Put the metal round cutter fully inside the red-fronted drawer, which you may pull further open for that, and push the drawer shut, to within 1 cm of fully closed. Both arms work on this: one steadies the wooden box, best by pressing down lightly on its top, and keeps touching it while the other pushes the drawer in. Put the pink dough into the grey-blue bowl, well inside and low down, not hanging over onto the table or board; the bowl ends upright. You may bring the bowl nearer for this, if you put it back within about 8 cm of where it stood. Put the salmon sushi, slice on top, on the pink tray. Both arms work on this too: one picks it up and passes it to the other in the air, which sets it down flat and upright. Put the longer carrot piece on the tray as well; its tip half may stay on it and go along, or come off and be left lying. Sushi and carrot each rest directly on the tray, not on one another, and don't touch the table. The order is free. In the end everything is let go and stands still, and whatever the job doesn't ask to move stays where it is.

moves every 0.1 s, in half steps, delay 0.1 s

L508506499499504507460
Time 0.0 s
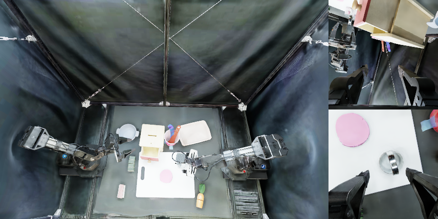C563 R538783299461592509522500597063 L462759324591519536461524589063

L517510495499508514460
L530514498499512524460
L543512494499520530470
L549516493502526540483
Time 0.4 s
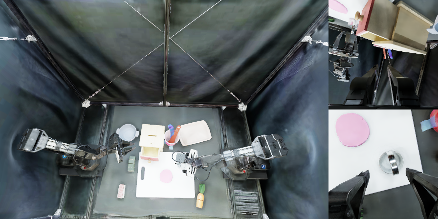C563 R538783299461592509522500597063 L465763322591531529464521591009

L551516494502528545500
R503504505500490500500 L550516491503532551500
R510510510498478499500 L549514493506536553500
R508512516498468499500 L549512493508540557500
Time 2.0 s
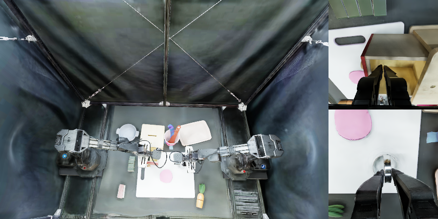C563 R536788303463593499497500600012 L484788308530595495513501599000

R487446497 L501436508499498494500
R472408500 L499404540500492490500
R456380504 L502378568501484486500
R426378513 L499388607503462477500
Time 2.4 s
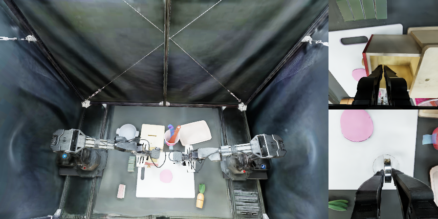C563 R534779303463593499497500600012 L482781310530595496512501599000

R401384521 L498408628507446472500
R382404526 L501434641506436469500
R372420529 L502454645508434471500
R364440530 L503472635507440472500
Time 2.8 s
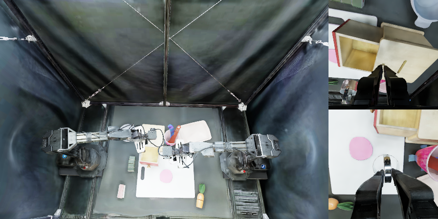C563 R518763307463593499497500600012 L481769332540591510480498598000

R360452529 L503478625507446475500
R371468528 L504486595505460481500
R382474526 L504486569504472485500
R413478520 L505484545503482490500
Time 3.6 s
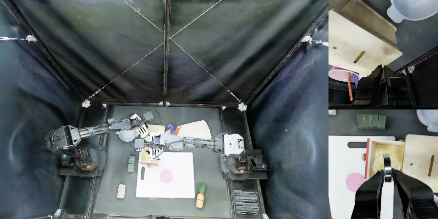C563 R486760314464593498497500600012 L481770356543586529446499584000

R487472500499500507490 L510472510502496491500
R492472501499500507490 L508472512503496492500
R492470501499500507504 L507474511503498492500
R492470501499502507500 L508474509503498492500
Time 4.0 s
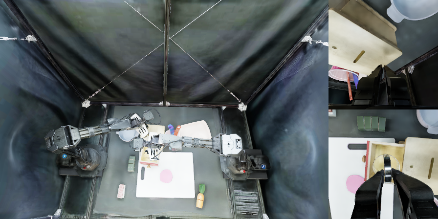C563 R485760314464593498497501600012 L481770356543585529446499584000

R493470499499502507490 L508474509502496491500
R493472499499500507490 L508474509501498493500
R493472499499500507504 L508474509502498491500
R492472501499500507500 L508474509503498492500
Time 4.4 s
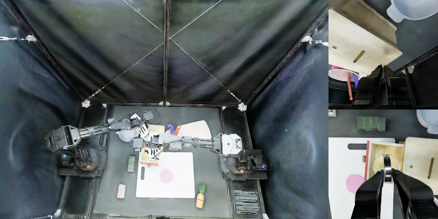C563 R485760314464593498497501600012 L481770356544585529446499584000

R492472501499502507490 L508474509503498492500
R491470498501500508490 L507474508502498494500
R493470499501500508504 L507474508502498494500
R492470501501500508500 L507476508502496494500
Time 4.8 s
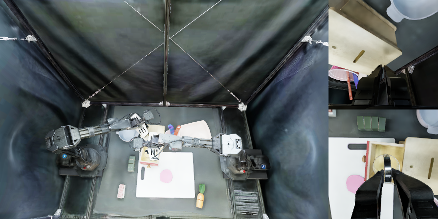C563 R485760314464593498497501600012 L481770356543585529446499584000

R493470499499502507490 L509474507502496491500
R493470499499502507490 L509474507502498491500
R494492498501500506504 L509474507503498492500
R492510494501500508500 L509474507503498492500
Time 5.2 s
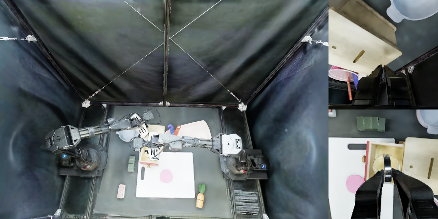C563 R485760314464593498497501600012 L481770356543585529446499584000

R493540492499500507490 L509474507503498492500
R496560489 L511474506502498491500
R496564489499500504504 L511474506502498491500
R497562490 L508474506501498493500
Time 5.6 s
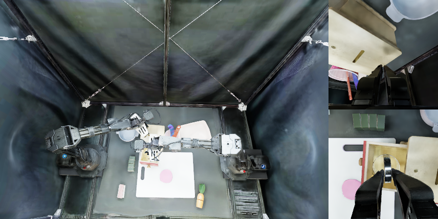C563 R484770315463593499498501600012 L481770356543585529446499584000

R496544489501500506490 L508474506502498494500
R494532488 L508474509503498492500
R493520489499498504504 L509474507503498492500
R495516491 L509474507503498492500
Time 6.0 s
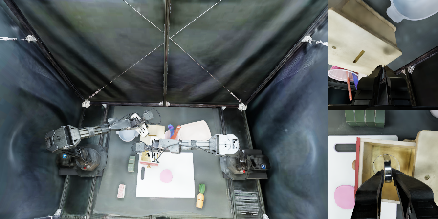C563 R485781315463593499498500600012 L481770356543585529446499584000

R495508491499500504490 L509474507503498492500
R495502493 L509474507502498491500
R493494492499500504514 L511474506501498493500
R495488493499500504509 L508474506501498493500
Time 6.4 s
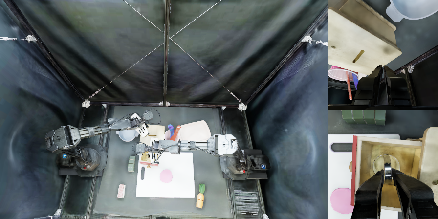C563 R485785314463593499498500600012 L481770356543585529446499584000

R495484491499498504506 L502490504503498492500
R494484495 L499504502503498492500
R495458493 L498514499502498494500
R495434493 L500514500502498494500
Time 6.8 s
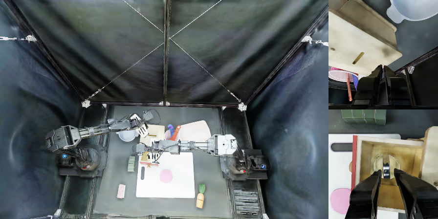C563 R485785314463593498497501600021 L481772356544585529446499584000

R490392490501502506500 L500514500
R486356486501504511500 L502514501
R484364446505524519500 L502514501
R486390405507542523500 L502518501
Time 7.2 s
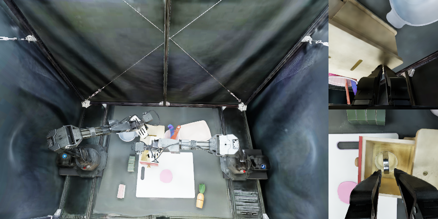C563 R486775314465594500502500600021 L480776356546584530445499584000

R487432372510550526500 L498522499
R490464362512554527500 L494526498
R494506395512558527500 L491524495496498505500
R496540428514560524500 L488524496495498506500
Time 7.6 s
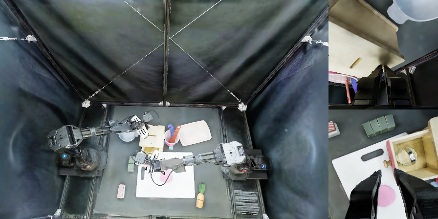C563 R484769293458589519538498593021 L482776357549581532446500584000

R497572472514556521500 L488522496495498506500
R498584496513552518500 L488522496495496506500
R497566508510538516500 L489522494495496506500
R496544505508526512500 L488524493495498506500
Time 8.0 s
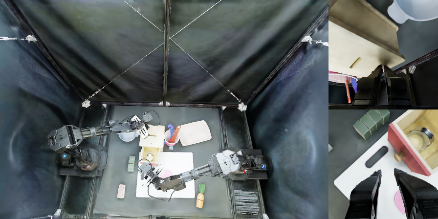C563 R484784288460583540569498572021 L482776357549581532445500584000

R496520502505516509500 L489522494495498506500
R498508496504510508500 L488522496495498506500
R496492492502504507500 L488522496495498506500
R495482493 L488524493495498506500
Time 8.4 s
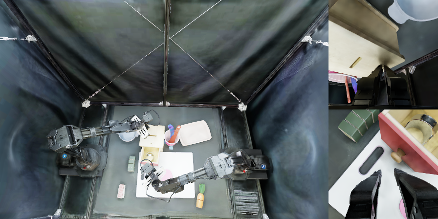C563 R484791289463580547577498564021 L482776357549581532445500584000

R495480491 L489522494495498506500
R493480492 L489522494495498506500
R493478492 L487524494495498506500
R492478494 L487524494495498506500
R493478492 L488522496497498508500
R493478492 L489522494495498506500
R493478492 L489522494495498506500
R493478492 L489522494495498506500
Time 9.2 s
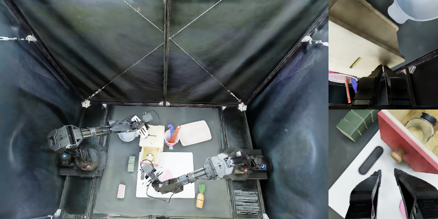C563 R484792289463580547577498564021 L482776357549581532445500584000

R493478492 L487524494495498506500
R493478492 L487522494495498506500
R493478492 L489522494495498506500
R495480493 L488524493495498506500
R495480493 L488524493495498506500
R494480495 L488522496495498506500
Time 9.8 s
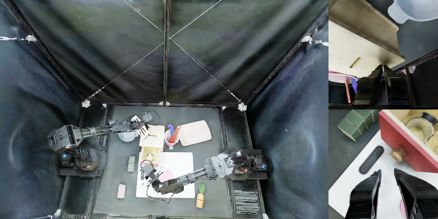C563 R484791289463580548577498564021 L482776357549581532445500584000

R494482498 L488522496495498506500
R495480496 L488524493495498506500
R494482498 L489522494495498506500
R495482496 L488524493495498506500
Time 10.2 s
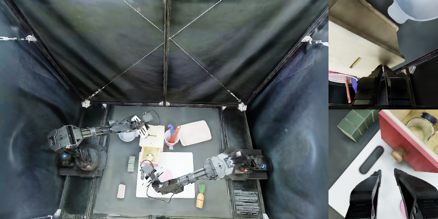C563 R484791289463580548577498564021 L482776357549581532446500584000

R494480495 L487524494495498506500
R494482495 L488522496495498506500
R494480498 L488522493495498506500
R494482495 L488522496495498506500
R492480497 L489522494495498506500
R495482516499500504479 L489522494495498506500
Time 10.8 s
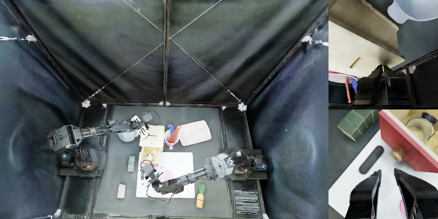C563 R484791289463580548577498564021 L482776357549581532446500584000

R497482536499500504479 L489522494495498506500
R502484555500500503491 L487524494495496506500
R501480572 L487524494495496506500
R500480577 L489522494495498506500
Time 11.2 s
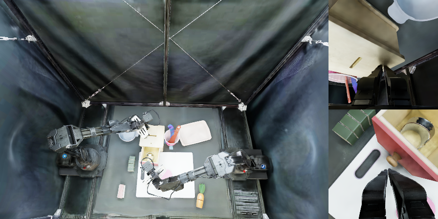C563 R485792293462580547576498564000 L482776357549581532445500584000

R502484578 L489522494497498508500
R503484579 L487524494497498508500
R505482578 L487524494497498508500
R503484579 L489522494495498506500
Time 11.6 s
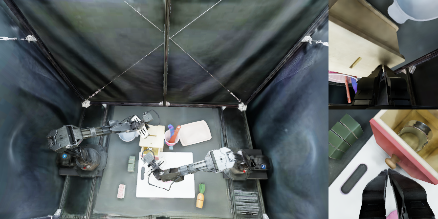C563 R486792305462580547576498564000 L482776357549581532445500584000

R505484578 L487524494495498506500
R505484571 L487522494495498506500
R504484562 L487524494495498506500
R503484548 L487524494495498506500
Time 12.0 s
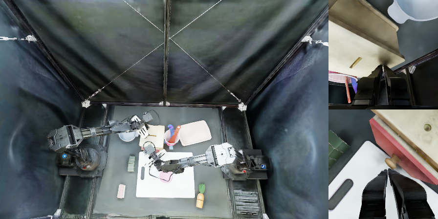C563 R487792316462580547577498564000 L482776357549581532445500584000

R501484537 L488522496495498506500
R501484521 L489522494495498506500
R501484521 L489522494495498506500
R501482521 L488524493495498506500
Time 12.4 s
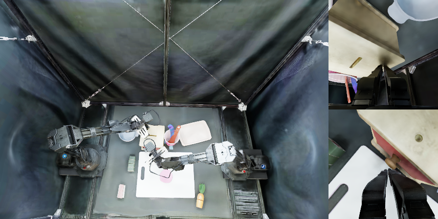C563 R487793319462580547576498565000 L482776357549581532445500584000

R501482521 L487524494495498506500
R504476498 L489522494495498506500
R507470475 L488522493495498506500
R519454441498484499540 L485498490495498506519
R528442413495466496540 L480478487497498508519
R532434421493448492540 L470448458500510510540
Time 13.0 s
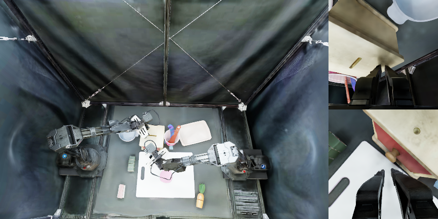C563 R489789314461580545573497568020 L481776357547582532445500583010

R536436445492440488532 L467422433504524514540
R537440463489438488519 L468430411512542514532
R537442473489440488508 L467456397515552520514
R536444480488440493500 L465478393515556522500
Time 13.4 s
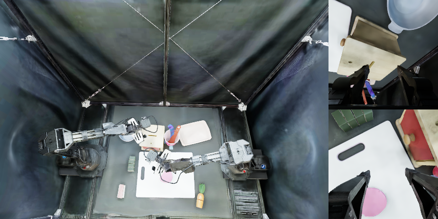C563 R495780303455586525540494592061 L474769345541587526462491592059

R533446481487438497500 L464486395517558524500
R531448484486438502500 L463490399517558524500
R529450490486440504500 L463490402517558524500
R526452493485440509500 L464490400517558524500
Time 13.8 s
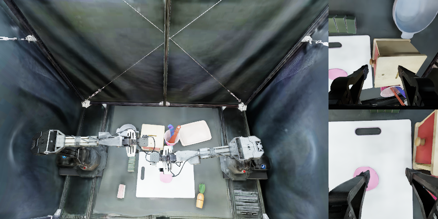C563 R501772300453588501496498600061 L468769325534592520500478598061

R525456494483440512500 L464492400516558525500
R524458499483442515500 L463496399516558525500
R524458499482442516500 L463496402516558525500
R523460500481442518500 L464500400516558525500
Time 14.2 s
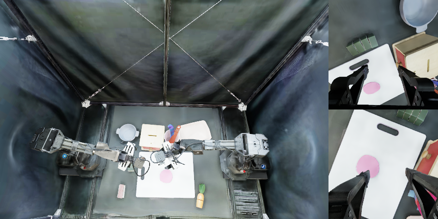C563 R506765300453585475455502589061 L461770307524595519541473587061

R519458502481442518500 L467504400516558525500
R515460504481446518500 L470510400514558524500
R509462505481450518500 L470516400514558524500
R505472504483464515500 L472522401514556524500
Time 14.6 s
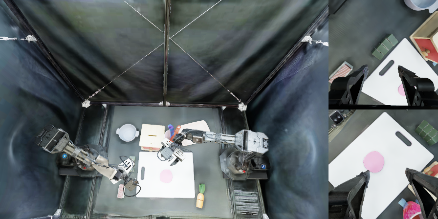C563 R510760300459577451425502566061 L453774290513597522575476562061

R500476503487476510500 L470528400513556526500
R497482500491486508500 L470534402511558524500
R497486500492490507500 L471540405511558524500
R493490502495496503500 L473538412510552523500
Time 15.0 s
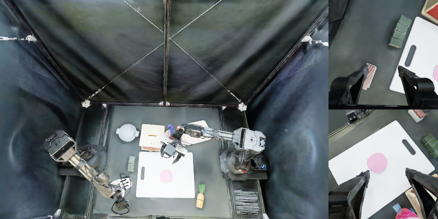C563 R511757301464572441415500553061 L446782274505596528595487528061

R492492504 L475534419509546520500
R492492501 L483524438506534515500
R492492501 L490512451503524510500
R492492501 L496502466501514506500
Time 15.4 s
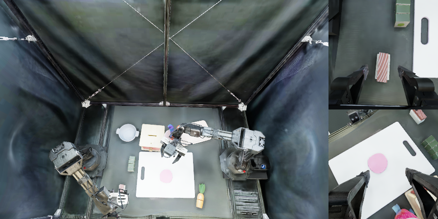C563 R511757301464571440414500551061 L441790261500594535600501498061

R492492501 L499496476499508502500
R493494499 L501492483
R493494502 L504488485
R493494502 L504486488
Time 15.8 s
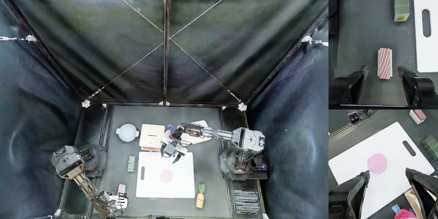C563 R511756301464571440414500551061 L440792260500593537600503494061

R494494501 L506486489
R494494501 L504486488
R494494501 L506486489
R494494501 L504486488
R494494501 L504486488
R494496501 L506486489
R494496501 L506486489
R496498502 L503486490
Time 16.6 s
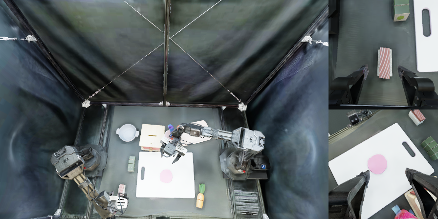C563 R511756301464571439414500552061 L441792260500593537600503494061

L504486488
L504486488
L503486490
L506486489
L508502483
L510516475
L510524475
L507524478494498498500
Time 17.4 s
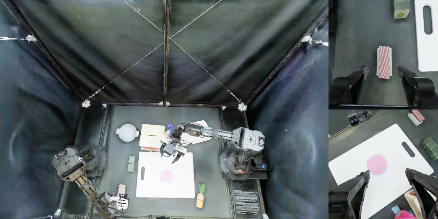C563 R510756301463570439415500552061 L441795259499593537600503494061

L508520483495498496500
L507518485495498496500
L506512487495498496500
L506506489495498496500
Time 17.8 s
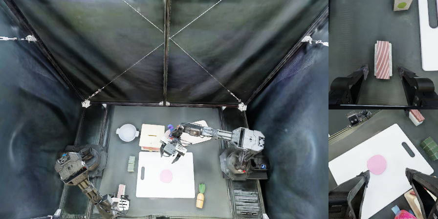C563 R510756301463570439415500552061 L441801257499593537600504494061

L505498491495498496466
L503492492495498496466
L502490494495498496479
L502488494495498496492
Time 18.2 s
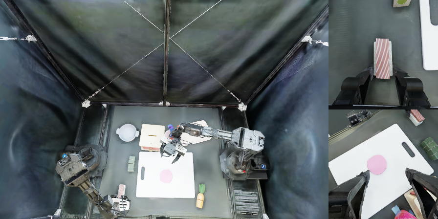C563 R510756301463570439415501552061 L442803257499593536600503493036

L502488494497498498492
L502488494497498498492
L501466496
L501444496
L514414496495500496490
L527392496492504494490
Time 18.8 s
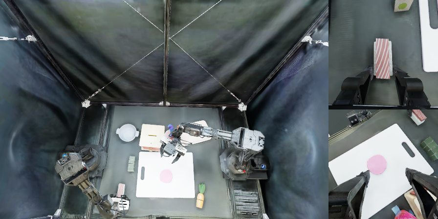C563 R510756301463570439415501552061 L441799258498592538600505493036

L560390512492510494490
L589396530492516494490
L612406546494520495490
L621410550492522494490
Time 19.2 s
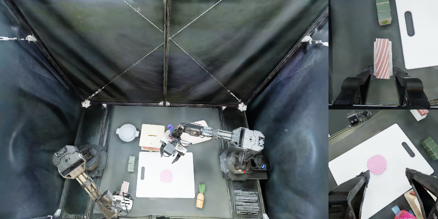C563 R510756301463570439415501552061 L451785261501593537598506482036

L627418552492522494490
L630424555493524492490
L633436557495524491490
L634450560496524492490
